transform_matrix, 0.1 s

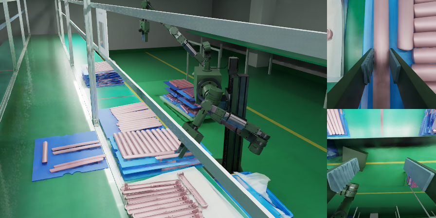R 555 -505 485, 0 0 -100, 35 -94 0, 86. L 281 709 64, 47 19 -86, 37 -93 0, 25. Base. Camera 327 2121 825, 3 -94 -34, -100 -3 0
right matrix: 0.938 0.347 0.001 0.555 0.347 -0.938 0.000 -0.505 0.001 0.000 -1.000 0.485; gripper: 0.086
left matrix: 0.802 0.373 0.466 0.281 0.322 -0.928 0.190 0.709 0.504 -0.002 -0.864 0.064; gripper: 0.025
base: 0.000 0.000 0.000

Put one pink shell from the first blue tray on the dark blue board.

right matrix: 0.938 0.347 0.003 0.555 0.347 -0.938 0.000 -0.505 0.003 0.001 -1.000 0.485
left matrix: 0.802 0.373 0.466 0.280 0.322 -0.928 0.190 0.709 0.504 -0.002 -0.864 0.064; gripper: 0.010
base: 0.000 0.000 0.001
